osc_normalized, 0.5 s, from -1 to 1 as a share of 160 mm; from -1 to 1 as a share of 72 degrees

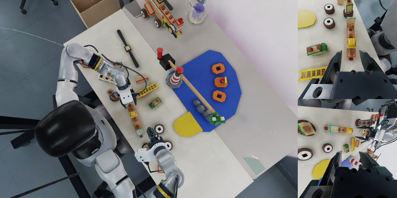R 178 -146 178, 12 65 -75, 16 73 67, 43. L 180 17 80, -22 -66 -71, -95 32 0, 43. Camera 177 -135 900, 11 15 -98, 78 -63 0

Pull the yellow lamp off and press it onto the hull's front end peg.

[-0.063, 0.173, -0.103, 0.026, -0.046, 0.144, -0.08, 0.000, 0.000, 0.000, 0.000, 0.000, 0.000, -0.06]
